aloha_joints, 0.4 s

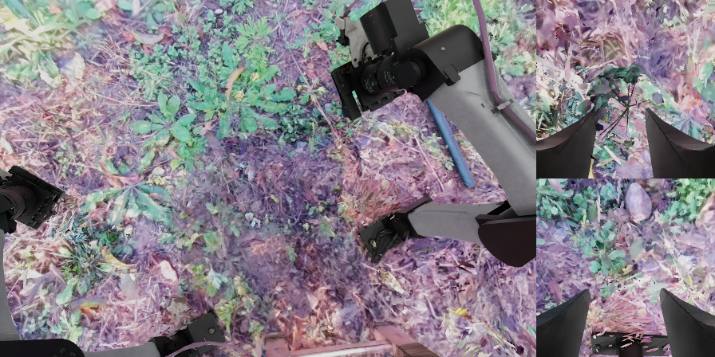R joints 2 84 81 -66 0 1, 294 -297 356, 36 2 -93, 2 -100 -1, 66. L joints 10 110 89 -44 -9 -19, 425 400 289, 39 22 -90, 51 -86 1, 44. Camera 145 -12 940, 16 -7 -99, -46 -89 -1
[0.170, 1.927, 1.558, -0.768, -0.150, -0.325, 0.51, 0.041, 1.463, 1.411, -1.152, -0.004, 0.022, 0.76]

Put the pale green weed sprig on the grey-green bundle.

[0.315, 2.046, 1.695, -0.786, -0.182, -0.364, 0.00, 0.121, 1.502, 1.200, -0.940, 0.035, 0.112, 0.75]
